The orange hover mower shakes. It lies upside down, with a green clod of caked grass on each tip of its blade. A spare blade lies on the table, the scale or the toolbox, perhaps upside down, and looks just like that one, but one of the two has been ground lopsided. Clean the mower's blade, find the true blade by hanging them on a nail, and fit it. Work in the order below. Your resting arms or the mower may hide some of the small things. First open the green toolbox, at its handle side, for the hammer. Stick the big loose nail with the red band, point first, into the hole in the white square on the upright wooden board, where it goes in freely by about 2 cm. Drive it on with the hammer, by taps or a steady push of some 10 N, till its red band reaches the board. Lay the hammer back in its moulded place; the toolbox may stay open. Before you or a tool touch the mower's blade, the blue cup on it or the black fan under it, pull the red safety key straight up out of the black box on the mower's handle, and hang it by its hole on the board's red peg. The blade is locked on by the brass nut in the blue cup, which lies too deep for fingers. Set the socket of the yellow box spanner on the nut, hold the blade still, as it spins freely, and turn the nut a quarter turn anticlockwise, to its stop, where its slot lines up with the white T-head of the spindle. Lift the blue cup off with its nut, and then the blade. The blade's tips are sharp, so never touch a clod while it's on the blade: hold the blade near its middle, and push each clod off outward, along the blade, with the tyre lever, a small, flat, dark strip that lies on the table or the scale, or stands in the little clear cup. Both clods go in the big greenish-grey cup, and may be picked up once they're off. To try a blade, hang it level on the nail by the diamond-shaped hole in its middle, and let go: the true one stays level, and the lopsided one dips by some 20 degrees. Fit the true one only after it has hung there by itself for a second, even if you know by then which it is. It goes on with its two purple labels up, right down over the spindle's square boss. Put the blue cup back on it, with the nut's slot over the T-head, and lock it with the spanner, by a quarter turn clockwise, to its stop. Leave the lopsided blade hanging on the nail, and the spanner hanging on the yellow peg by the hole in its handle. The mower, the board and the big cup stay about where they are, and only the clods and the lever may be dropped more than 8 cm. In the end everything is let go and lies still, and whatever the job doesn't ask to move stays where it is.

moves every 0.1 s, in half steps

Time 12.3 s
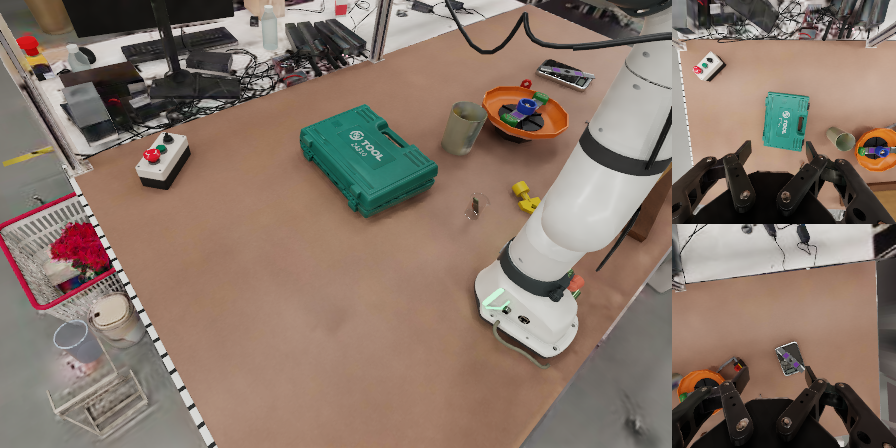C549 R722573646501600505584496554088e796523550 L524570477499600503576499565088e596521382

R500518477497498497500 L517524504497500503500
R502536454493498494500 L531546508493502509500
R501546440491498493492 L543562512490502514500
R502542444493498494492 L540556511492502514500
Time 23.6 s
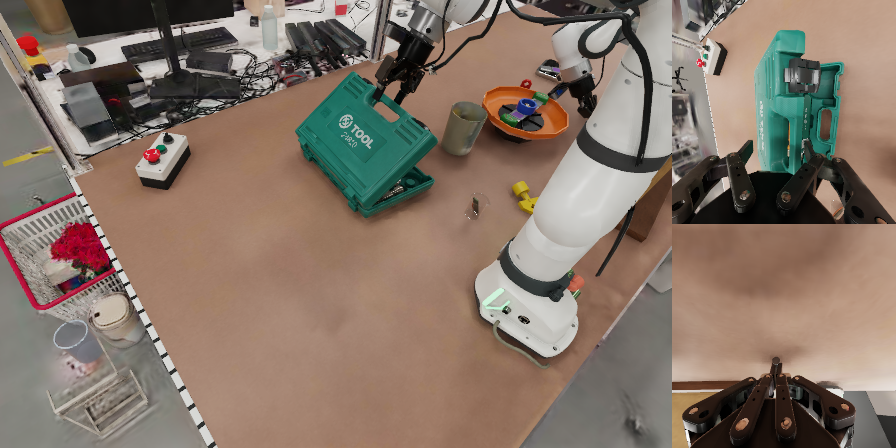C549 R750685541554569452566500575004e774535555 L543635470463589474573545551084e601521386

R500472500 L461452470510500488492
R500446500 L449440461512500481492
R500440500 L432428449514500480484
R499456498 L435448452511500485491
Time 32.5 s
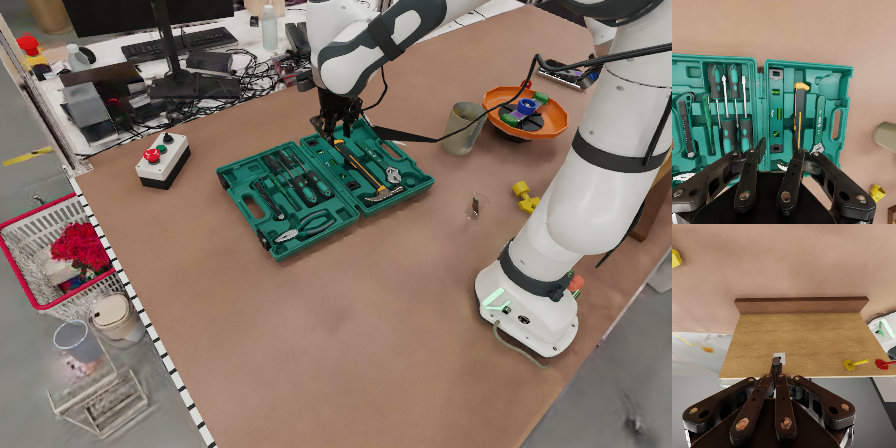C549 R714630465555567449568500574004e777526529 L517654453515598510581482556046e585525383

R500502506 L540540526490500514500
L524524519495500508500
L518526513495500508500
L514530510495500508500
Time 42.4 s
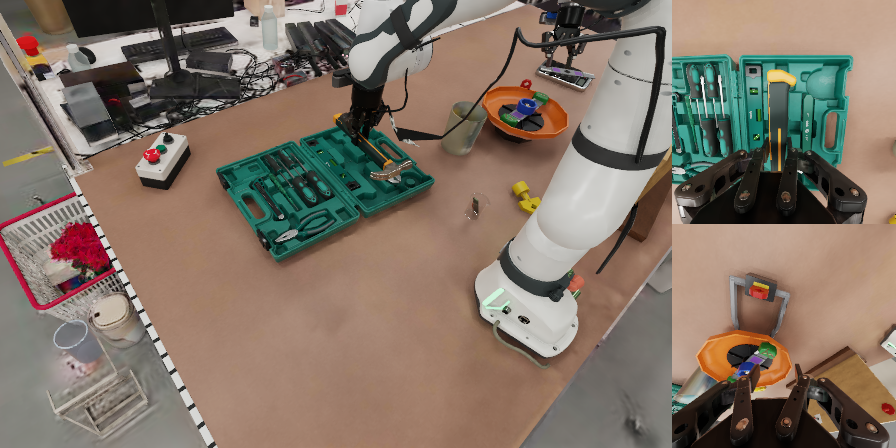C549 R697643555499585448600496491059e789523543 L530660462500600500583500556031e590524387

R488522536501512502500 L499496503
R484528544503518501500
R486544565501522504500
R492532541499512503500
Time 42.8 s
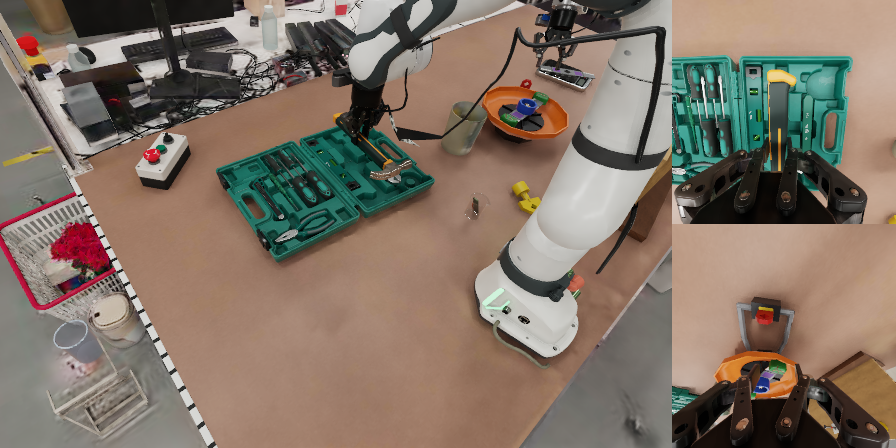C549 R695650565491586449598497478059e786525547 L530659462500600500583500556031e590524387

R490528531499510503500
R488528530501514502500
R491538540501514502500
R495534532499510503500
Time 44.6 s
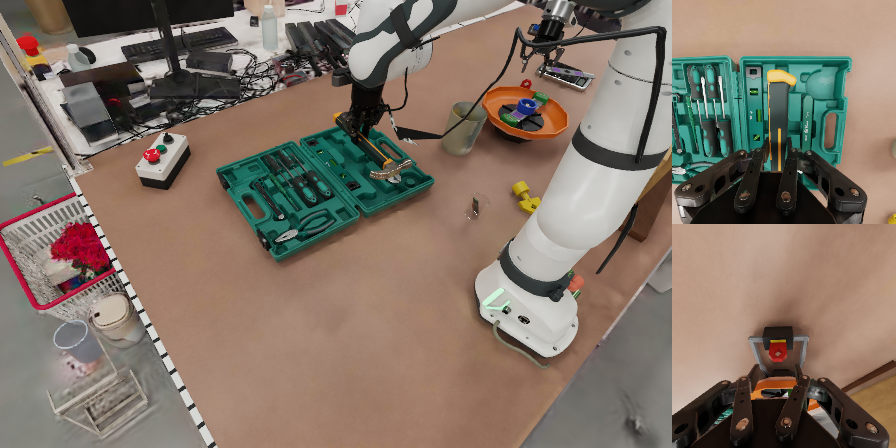C549 R692662577479585451592500462059e781530556 L531659462500600500583500556031e591524386

L551472511503510497490
L568460515504514499490
L562462513504514499490
L557468511503512497490
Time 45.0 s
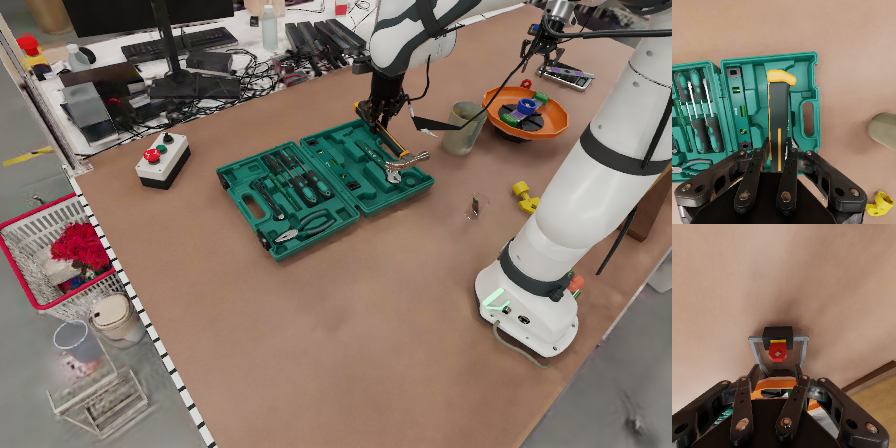C549 R692662577479585451592500462059e781530556 L543651465502600503588497547031e598521382

L537480508503506497490
L540478509502508499490
L548474510504512499490
L565464514504512499490
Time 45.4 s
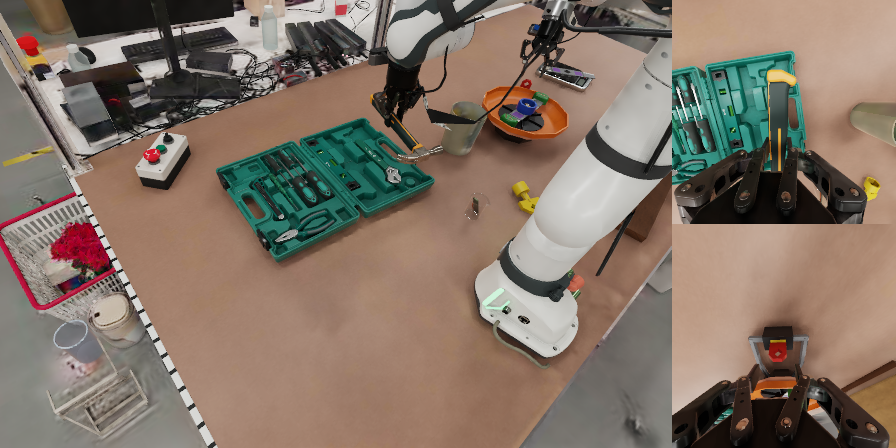C549 R692662577479585451592500462059e781530556 L553646468503600505591495540031e603519378

L541474508504508499490
L536478506502508499490
L545476511503512497490
L565462514504514499490
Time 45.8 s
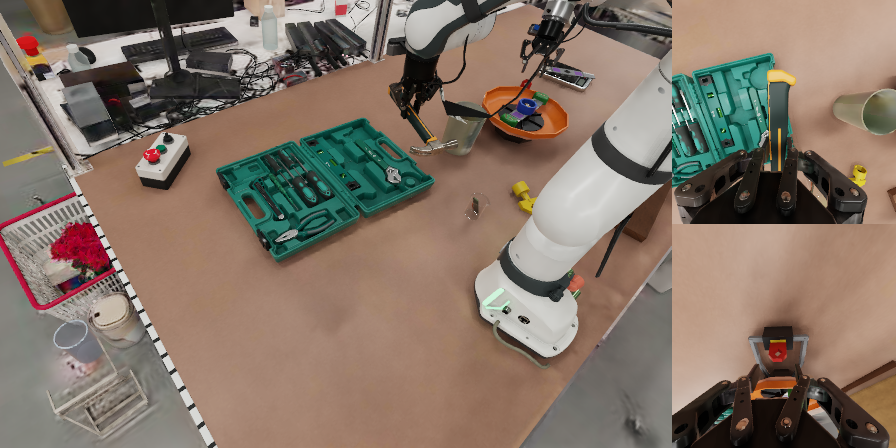C549 R692662577479585451592500462059e781530556 L564640470505600507594493533031e609518374

L544472509504508499490
L536480506502506499490
L545480511503510497490
L564466517504514499490
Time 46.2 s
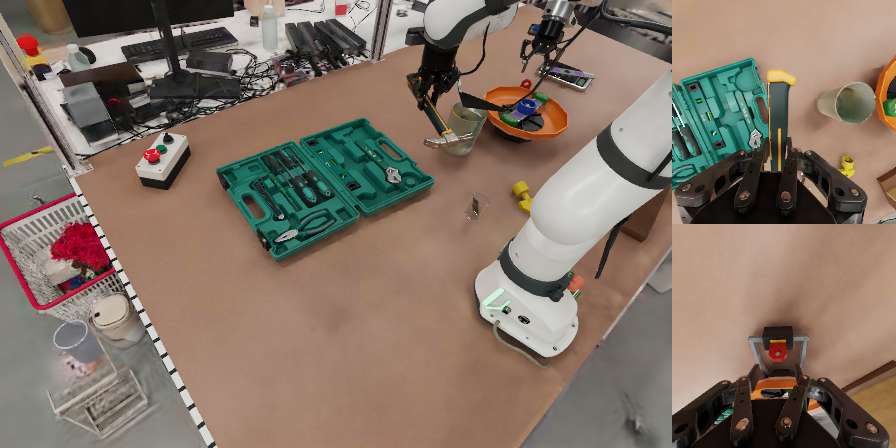C549 R692662577479585451592500462059e781530556 L574634472507599509596491525031e614517369

L544474509502508499490
L539486507502508499490
L550488513504512499490
L569478519506512498490
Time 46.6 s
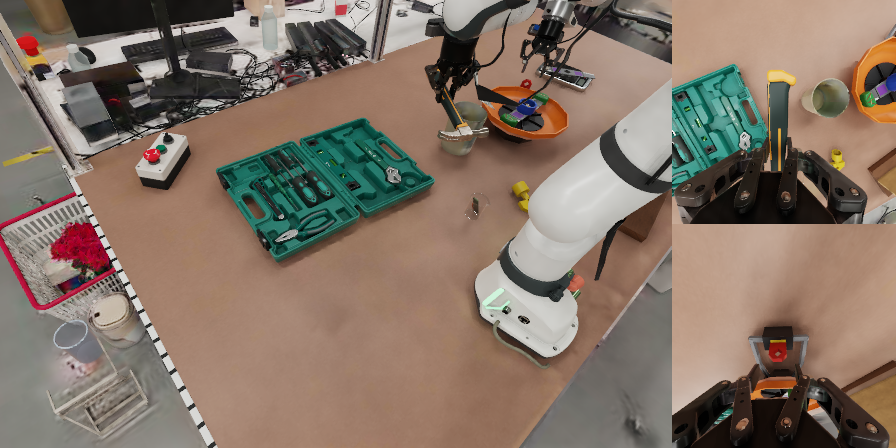C549 R692662577479585451592500462059e781530556 L585630474509599510598490517031e617517366

L544482509504506500490
L539490507504508499490
L552494513504512500490
L573488520506512500490
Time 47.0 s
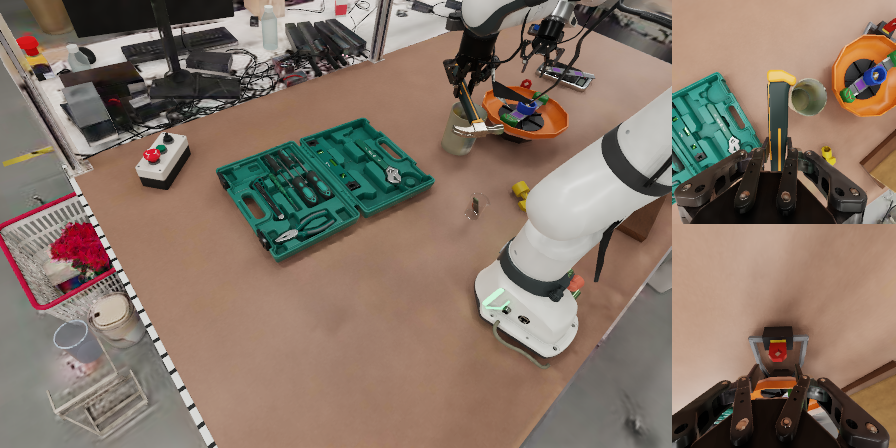C549 R692662577479585451592500462059e781530556 L596627477510599512599489508031e620517363

L545492513504506500490
L538498511504508500490
L549502516504510500490
L573500520506512500490
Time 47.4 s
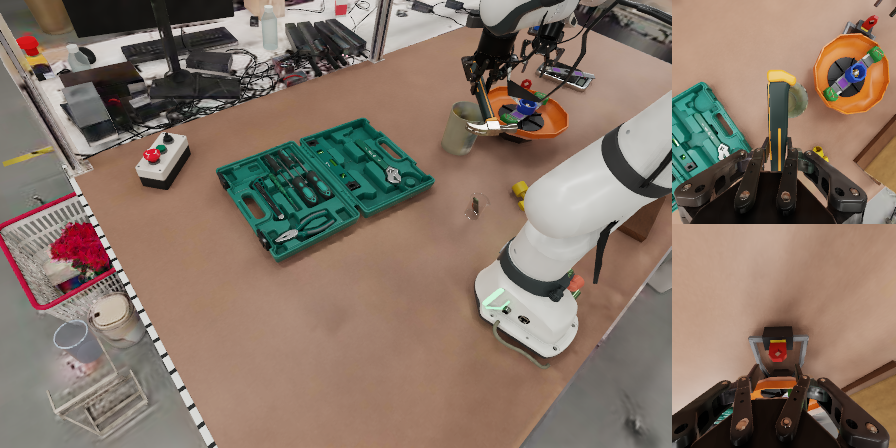C549 R692662577479585451592500462059e781530556 L608626479512598515599488500031e622517361

L545498513504508500490
L538500511504506500490
L551500515504510500490
L576502521506512500490
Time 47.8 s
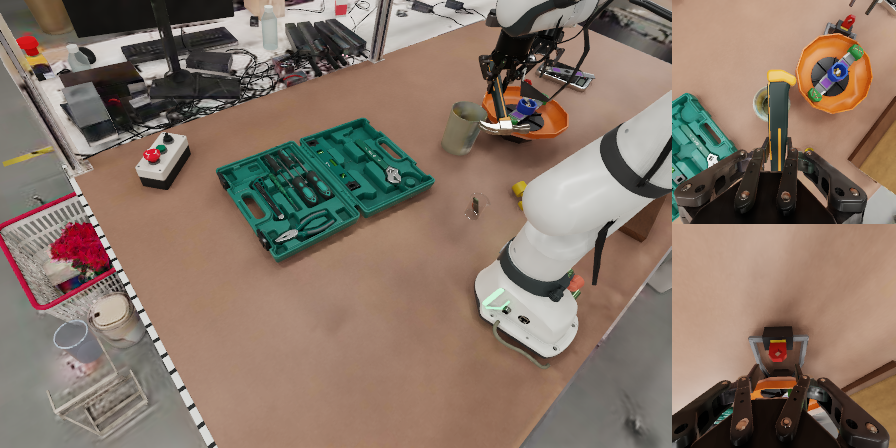C549 R692662577479585451592500462059e781530556 L620626481513598517599489492031e623517361

L547502517504506500490
L538502516504506500490
L551502517506510500490
L574502521506514500490
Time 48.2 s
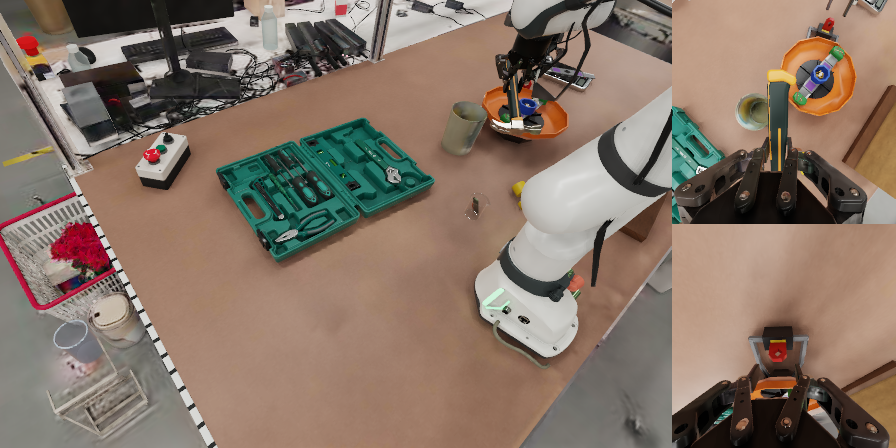C549 R692662577479585451592500462059e781530556 L631626484514597519598489484031e624517362

L549502516504508500490
L539500518504506500490
L552502519506510500490
L576502521506512500490
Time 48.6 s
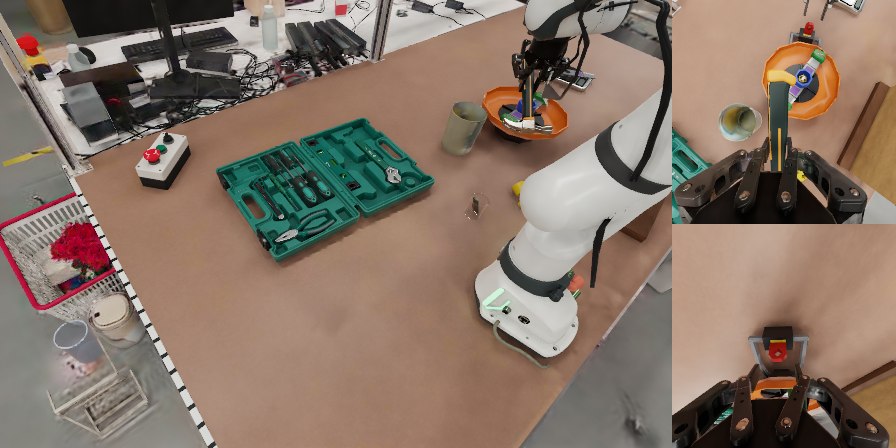C549 R692662577479585451592500462059e781530556 L643627487516596521597490476031e624517364

L549502516504506500490
L539500518504506500490
L551502517504510500490
L576502521506514500490
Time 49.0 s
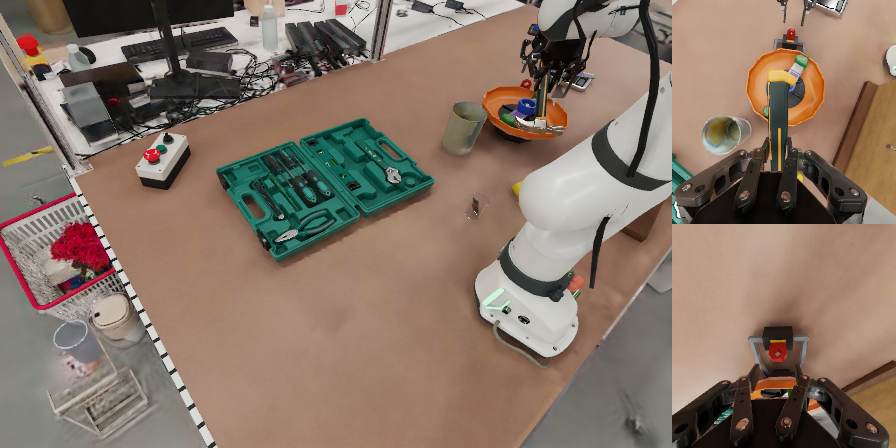C549 R692662577479585451592500462059e781530556 L654627489517596523595490469031e624517367

L549502516504508500490
L539500518504506500490
L552500519504510500490
L577500523506512500490
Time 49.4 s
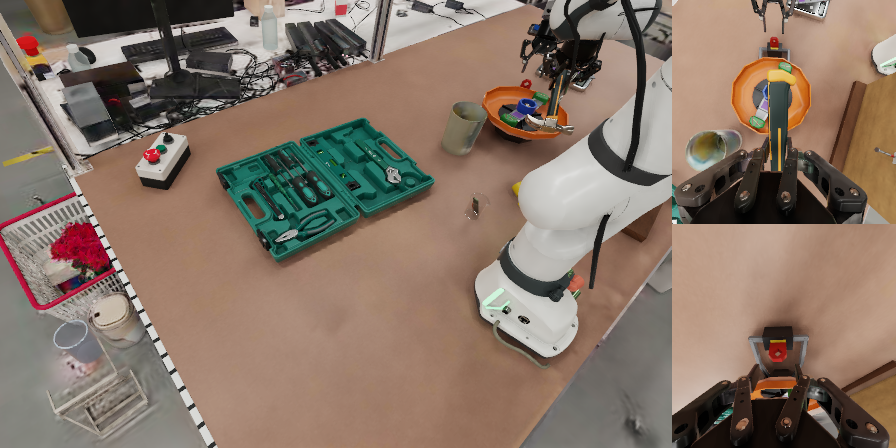C549 R692662577479585451592500462059e781530556 L666627492519595525592492461031e623518371

L549502518504506500490
L541502519506506500490
L554500518506510500490
L578500520506514500490
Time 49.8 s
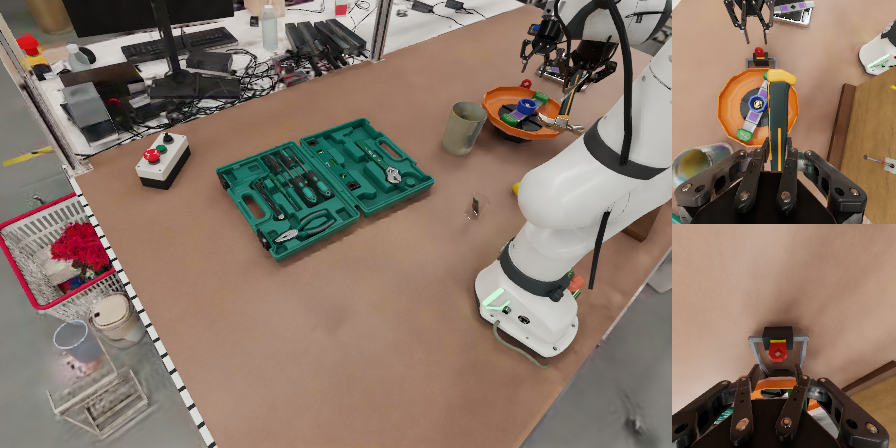C549 R692662577479585451592500462059e781530556 L678627494521594527589493454031e623519377

L549500516504508499490
L542500521504506499490
L554500518506510500490
L580500521508512499490
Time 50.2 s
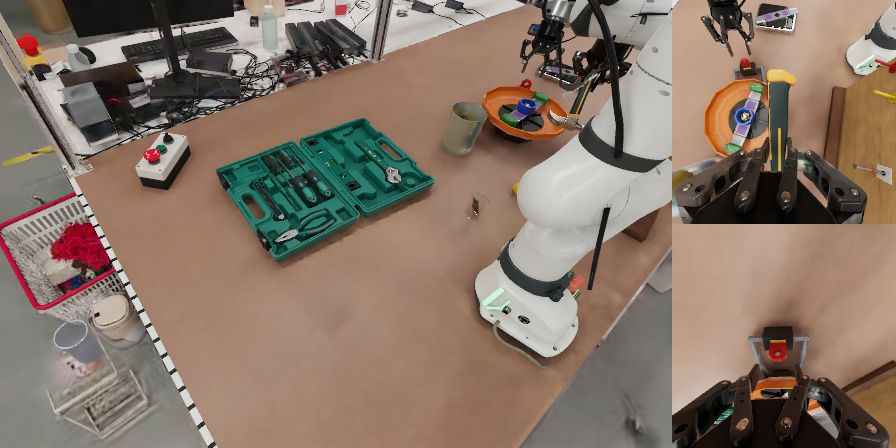C549 R692662577479585451592500462059e781530556 L689627497523593528585495448031e622520384

L551500517504506499490
L543500518504506500490
L556498520506512500490
L580500519506512500490
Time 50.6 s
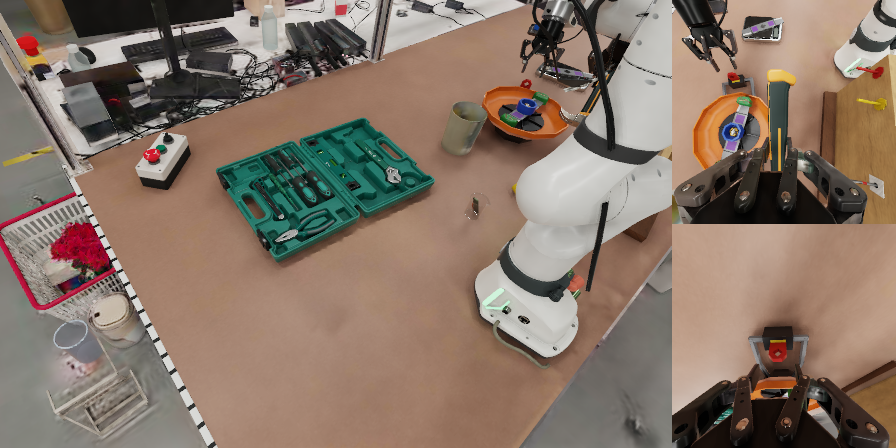C549 R692662577479585451592500462059e781530556 L701627499525592529581497441031e622523391

L549502516504508499490
L541498519504506500490
L556496518506510500490
L582500519506512498490
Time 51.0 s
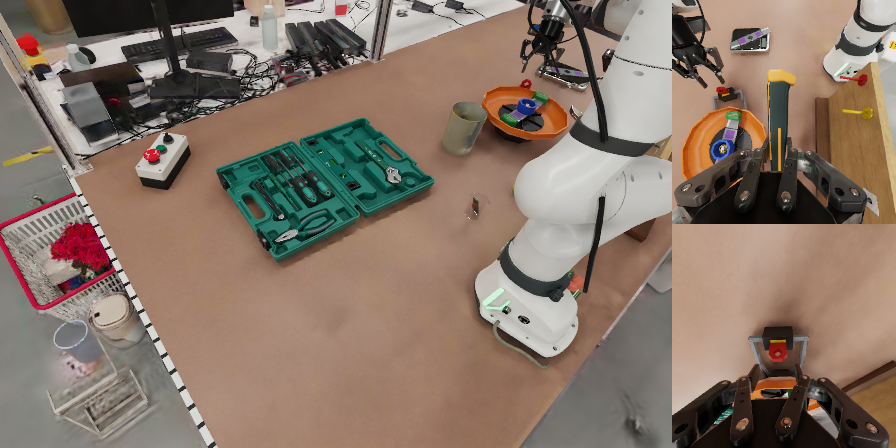C549 R692662577479585451592500462059e781530556 L713627502527591530576499435031e624526398

L551504515504508499490
L537500501
L546496481502502499490
L550496479
